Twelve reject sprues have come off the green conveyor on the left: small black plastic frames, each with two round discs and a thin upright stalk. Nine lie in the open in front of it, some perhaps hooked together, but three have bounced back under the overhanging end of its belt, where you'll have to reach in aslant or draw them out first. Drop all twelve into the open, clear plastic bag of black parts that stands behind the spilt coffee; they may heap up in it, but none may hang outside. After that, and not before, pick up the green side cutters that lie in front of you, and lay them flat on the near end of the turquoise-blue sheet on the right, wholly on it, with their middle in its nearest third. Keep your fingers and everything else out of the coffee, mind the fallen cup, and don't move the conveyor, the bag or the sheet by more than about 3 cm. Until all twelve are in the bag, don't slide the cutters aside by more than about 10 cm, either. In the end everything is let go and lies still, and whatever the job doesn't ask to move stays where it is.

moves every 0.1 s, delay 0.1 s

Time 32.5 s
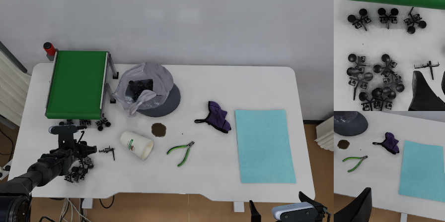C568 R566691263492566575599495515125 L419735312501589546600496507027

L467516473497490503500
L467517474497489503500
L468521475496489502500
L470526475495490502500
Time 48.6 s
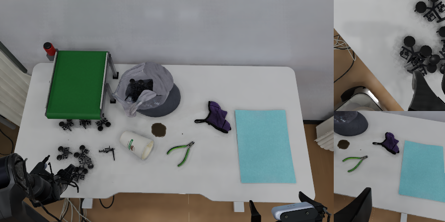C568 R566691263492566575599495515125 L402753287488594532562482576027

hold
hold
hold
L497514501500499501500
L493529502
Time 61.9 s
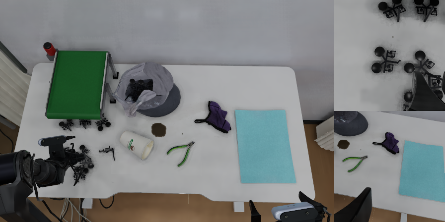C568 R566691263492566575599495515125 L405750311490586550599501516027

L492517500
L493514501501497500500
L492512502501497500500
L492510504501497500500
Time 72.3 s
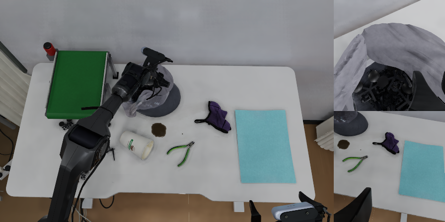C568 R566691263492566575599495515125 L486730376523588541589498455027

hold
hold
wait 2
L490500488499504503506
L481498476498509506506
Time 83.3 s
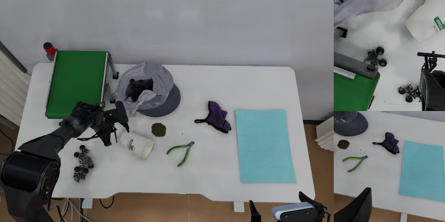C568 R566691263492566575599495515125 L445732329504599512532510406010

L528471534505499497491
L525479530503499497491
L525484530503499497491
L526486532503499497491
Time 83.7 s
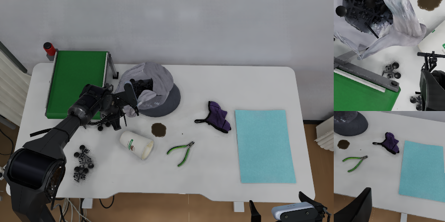C568 R566691263492566575599495515125 L454722339507598518532514406010

L526487531503499497491
L527489532504499497491
L528491533504499497491
L528493533503499496491
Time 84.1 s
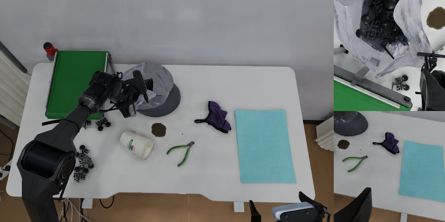C568 R566691263492566575599495515125 L462719349510597521533517407010

L528498534503499496491
L529503534504498496491
L528505532503498496491
L526515529503498497491
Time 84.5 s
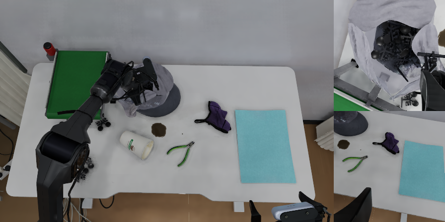C568 R566691263492566575599495515125 L471719360512596525535519408010

L523524526502499497491
L518524520502499497491
L512527515
L510525512502500498491
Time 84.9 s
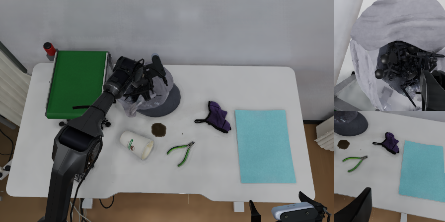C568 R566691263492566575599495515125 L477726366513596525536519409010

L507525509
L503528505
L501531501
L501519502500500499519
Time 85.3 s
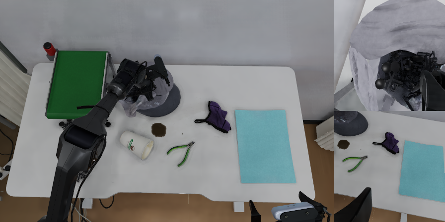C568 R566691263492566575599495515125 L479732368514595526536520409010

L502508503501500499519
L502503504502500499514
L502501505
L502501505
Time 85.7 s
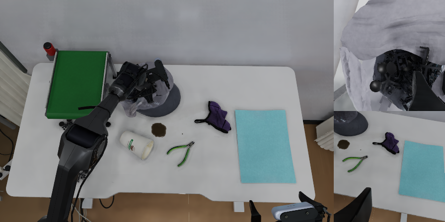C568 R566691263492566575599495515125 L479735368514596525536519409027

L503501504
L502501504
L501489502
L501477501
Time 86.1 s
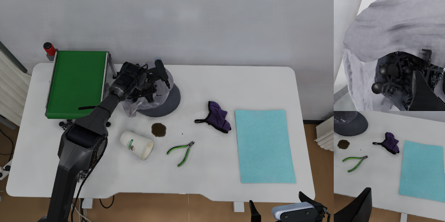C568 R566691263492566575599495515125 L479735368514595527536520409027

L501478501
L501482501
L500488500
L500491500
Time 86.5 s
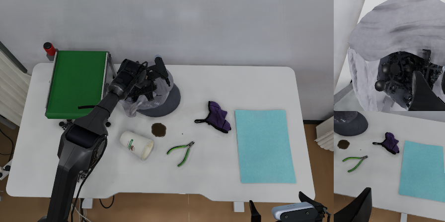C568 R566691263492566575599495515125 L479732369514595527536520409027

L500491499
L500492499
L500493500
L501495500
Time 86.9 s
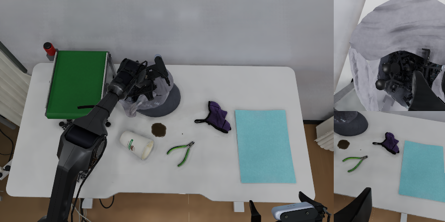C568 R566691263492566575599495515125 L479731369514595527536520409027

L501497500
hold
hold
hold
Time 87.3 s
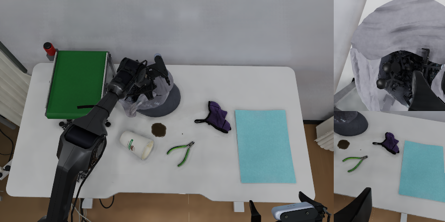C568 R566691263492566575599495515125 L479730369514595527537520409027

hold
L492499488500497499500
L484498475499493498500
L479499469499491497500
L477501469500489496500
L474502469500488496500
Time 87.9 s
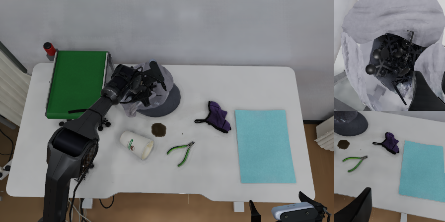C568 R566691263492566575599495515125 L475728360514596526542518411027

L474503470500488496500
L474503470500488496500
L474504469500488496500
L474504469499488497500
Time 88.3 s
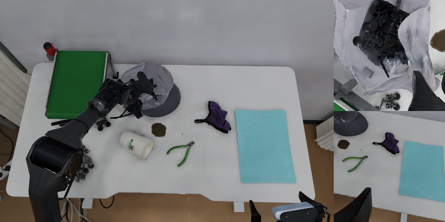C568 R566691263492566575599495515125 L467727349514595527552516416027

L474505469499487497500
L473506468499487496500
L473507469500487497500
L473507468500487497500
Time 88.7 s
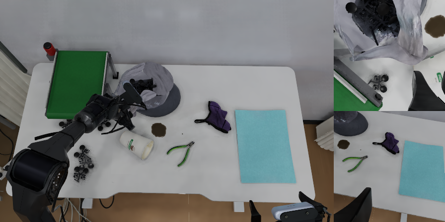C568 R566691263492566575599495515125 L458727338513595528563513423027

L473507467500486497500
L473507469500487497500
L472508469500487497500
L472510468500486497500
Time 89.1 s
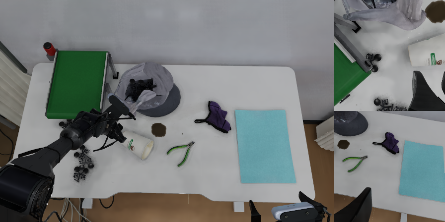C568 R566691263492566575599495515125 L450728327512595529573511433027

L473510468500486497500
L473511467499485497500
L473511467499484497500
L474511468500484497500
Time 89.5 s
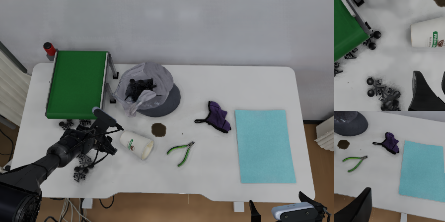C568 R566691263492566575599495515125 L441730316510595530582509444027

L473512468500483497500
L472514468500483497500
L474514469500484498500
L474515469500483498500
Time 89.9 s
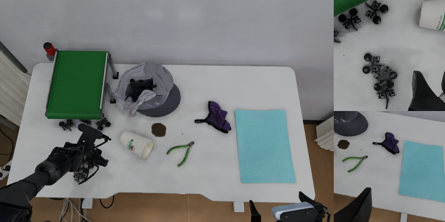C568 R566691263492566575599495515125 L432732306508595531591506460027

L474516469500481498500
L477515474500484498500
L477517474501483498500
L476520472501482499500
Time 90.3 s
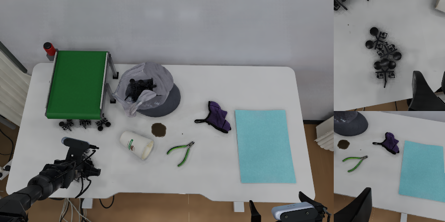C568 R566691263492566575599495515125 L424737297504595532598503479027

L481517477501485499500
L482521478500484499500
L481524479499483499500
L483523481499485499500
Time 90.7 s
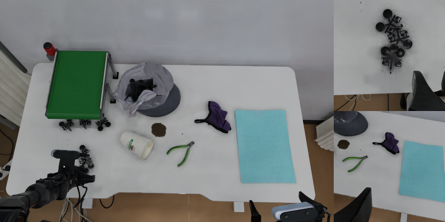C568 R566691263492566575599495515125 L418742290500594533600502496027

L487522486500489499500
L491521490500493500500
L494520491500496500500
L495517492500497500500
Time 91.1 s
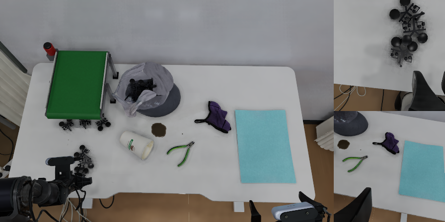C568 R566691263492566575599495515125 L414749288496594534600501509027

L496515491499497500500
L497512492
L498511492
L498511491498498500500
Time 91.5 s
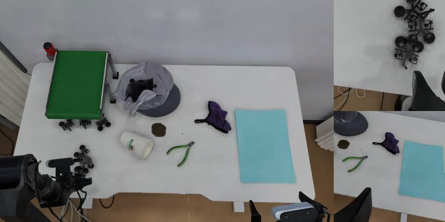C568 R566691263492566575599495515125 L412753288495594534599502511027

L498511491
L498509491499498500500
L499505492
L499503492
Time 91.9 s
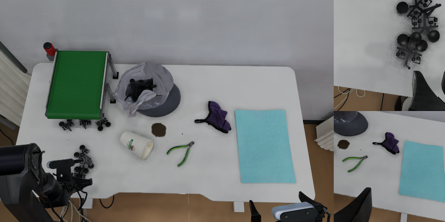C568 R566691263492566575599495515125 L412756287494594534599502512027

L500502491
L500502490
L500502490
L500502493
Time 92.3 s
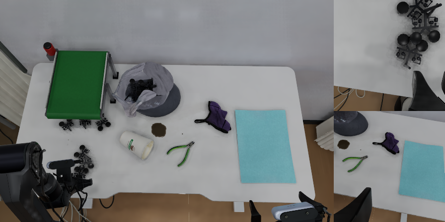C568 R566691263492566575599495515125 L412756287494594534599502513027

L500501496
hold
hold
hold
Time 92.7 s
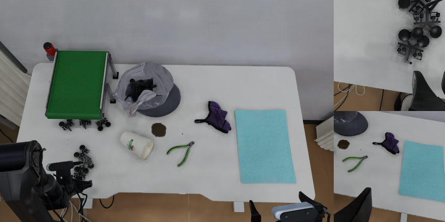C568 R566691263492566575599495515125 L412756285494594533599502513027

hold
L494514503499498500500
L489527505499496500500
L488528509501496500500
L491525516503499500500
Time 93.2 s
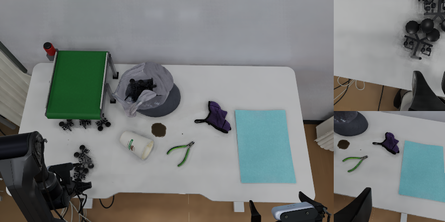C568 R566691263492566575599495515125 L409762284493595530598502518027

L494525517
L497521516
L498517514502502500500
L499509511502502501487
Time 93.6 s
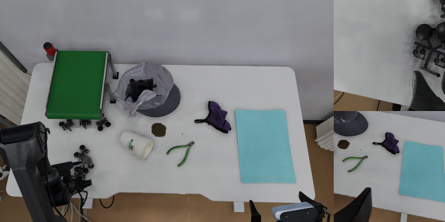C568 R566691263492566575599495515125 L408770287493595530598501520027

L500504508502502501487
L500501507502502501493
L500501507
L500501506
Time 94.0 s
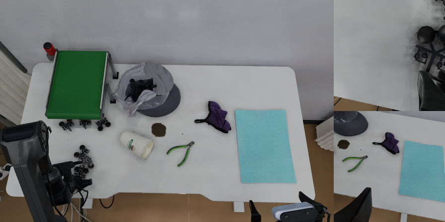C568 R566691263492566575599495515125 L407771287493595531598501520015

L500501506
L500500505501502500485
L500500504501501500485
hold
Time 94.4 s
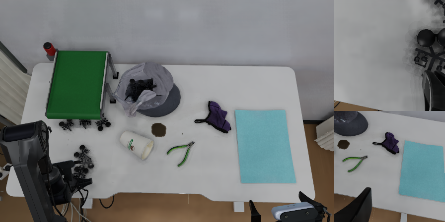C568 R566691263492566575599495515125 L407772288492595532598502519004

hold
hold
L500489501
L500478501
L501459498
